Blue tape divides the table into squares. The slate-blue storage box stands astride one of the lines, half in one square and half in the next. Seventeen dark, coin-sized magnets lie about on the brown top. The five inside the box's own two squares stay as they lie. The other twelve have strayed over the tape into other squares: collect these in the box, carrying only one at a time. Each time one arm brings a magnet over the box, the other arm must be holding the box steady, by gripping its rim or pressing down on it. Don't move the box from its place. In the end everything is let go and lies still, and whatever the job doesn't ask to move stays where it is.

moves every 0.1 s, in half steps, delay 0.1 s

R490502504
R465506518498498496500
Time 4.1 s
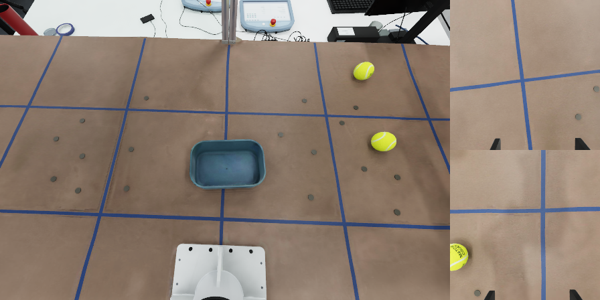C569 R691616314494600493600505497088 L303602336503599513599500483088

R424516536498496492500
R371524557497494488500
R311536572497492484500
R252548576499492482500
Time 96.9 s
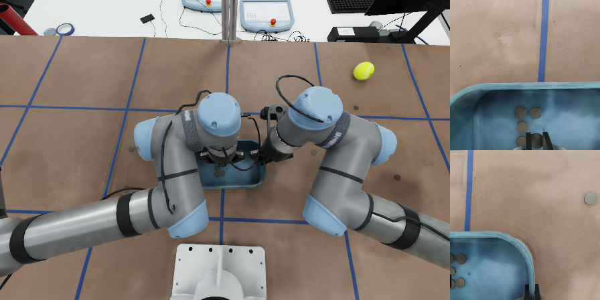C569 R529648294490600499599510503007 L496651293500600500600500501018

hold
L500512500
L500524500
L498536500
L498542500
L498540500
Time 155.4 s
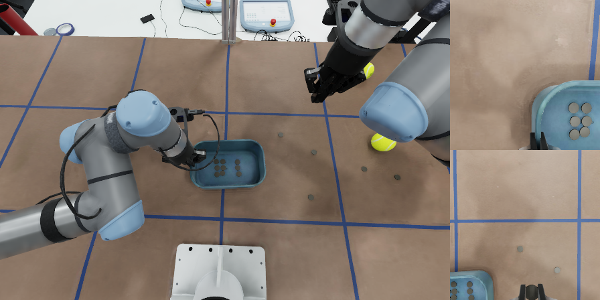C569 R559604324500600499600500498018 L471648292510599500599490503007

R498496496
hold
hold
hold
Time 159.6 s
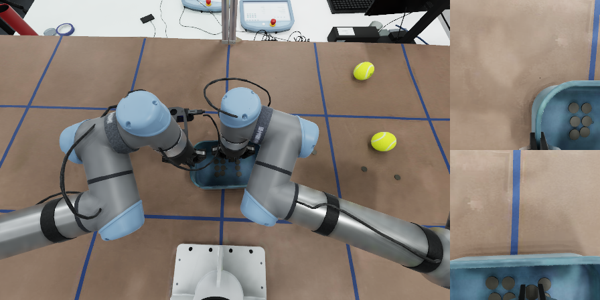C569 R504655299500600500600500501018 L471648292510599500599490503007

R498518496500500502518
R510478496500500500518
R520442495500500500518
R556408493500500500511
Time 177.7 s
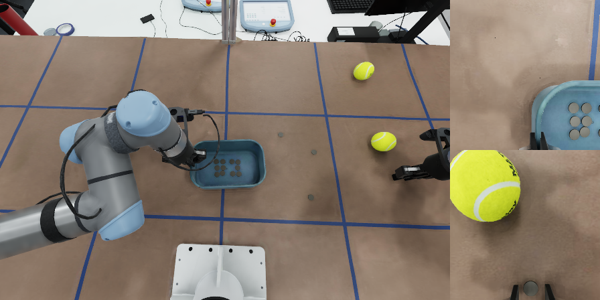C569 R649660283501600500600499495035 L471648292510599500599490503007

R498502506
R498500506500500502465
R498500506500500502465
R498500506500500502465
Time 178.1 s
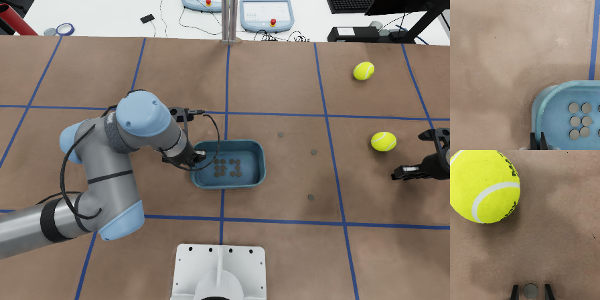C569 R649661284500600500600500495035 L471648292510599500599490503007

R498498508
R488466507500500500478
R478434505500500500483
R436408505500500500483
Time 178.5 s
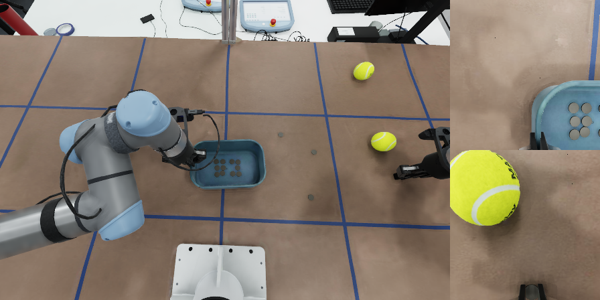C569 R648660284500600500600500495018 L471648292510599500599490503007

R400394505500500500483
R370388506
R350386507
R378414506
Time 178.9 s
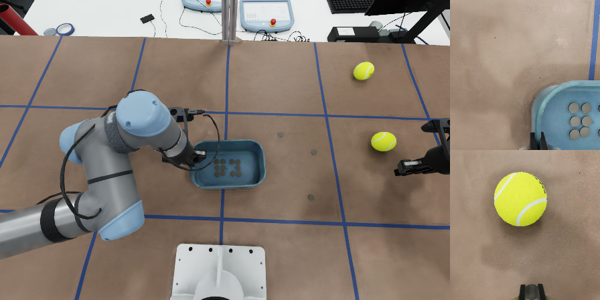C569 R638649285500600499600500495018 L471648292510599500599490503007

R372414506
R368412507500498500490
R352402507
R382422506
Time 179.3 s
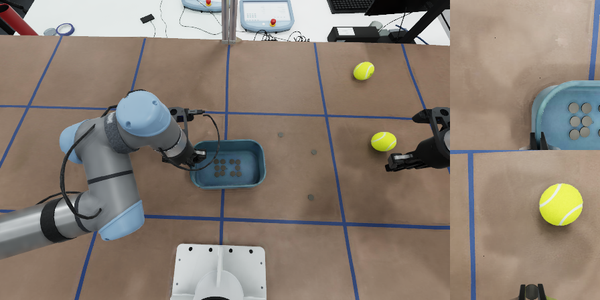C569 R623638286500600499600500495018 L471648292510599500599490503007

R374416506
R370412506
R354404507502498500490
R382422506
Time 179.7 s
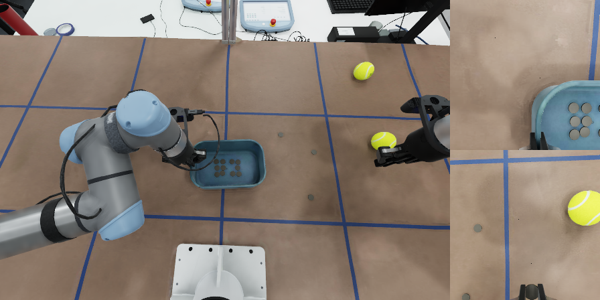C569 R607628287500600499600500496018 L471648292510599500599490503007

R376418506
R370412506
R356404507500498500490
R384422506
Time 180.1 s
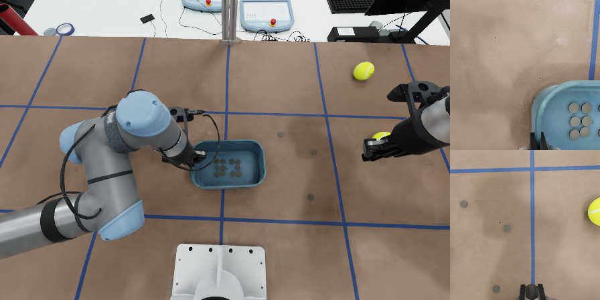C569 R592618288500600500600500496018 L471648292510599500599490503007

R376416506
R392428503
R400432503500498502490
R428450502
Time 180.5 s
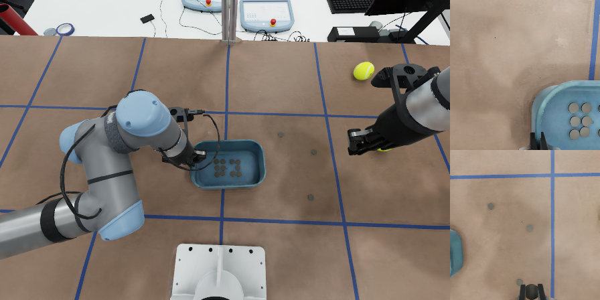C569 R577608289500600500600500497018 L471648292510599500599490503007

R452466500
R474480499
R486490499
R492494498
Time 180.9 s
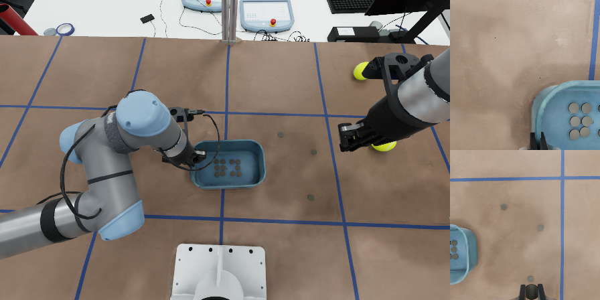C569 R570604289500600500600500497018 L471648292510599500599490503007

R496496498
hold
hold
hold
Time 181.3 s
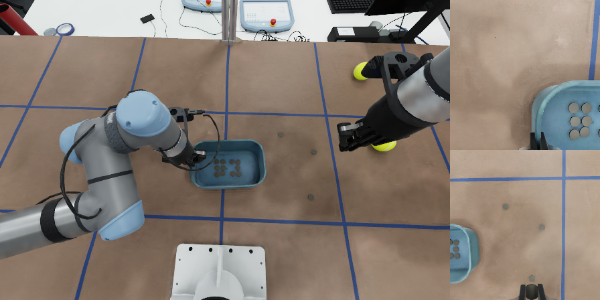C569 R569603289500600500600500498018 L471648292510599500599490503007

hold
R488512507
R455542520500498498490
R402586539
R340634552
R280672553500496498490
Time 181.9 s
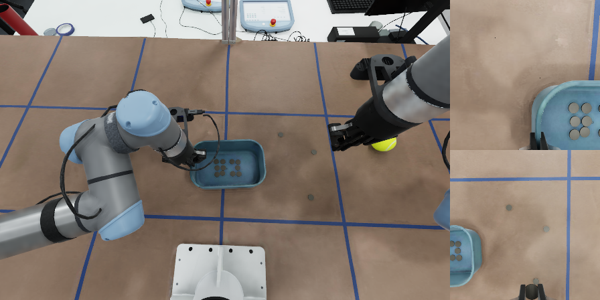C569 R564607291500600500600500498018 L471648292510599500599490503007

R314644539
R283656525
R264660506
R310626499
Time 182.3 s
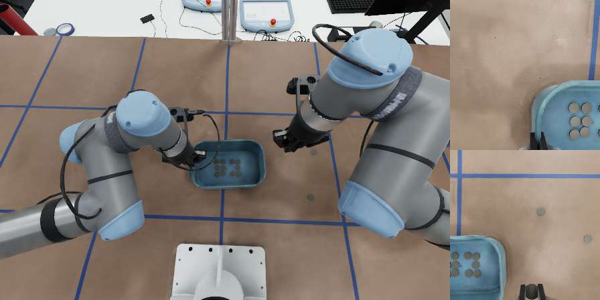C569 R540626297501600500600499500018 L471648292510599500599490503007

R299626484500498500490
R313610475
R342592472
R387564478
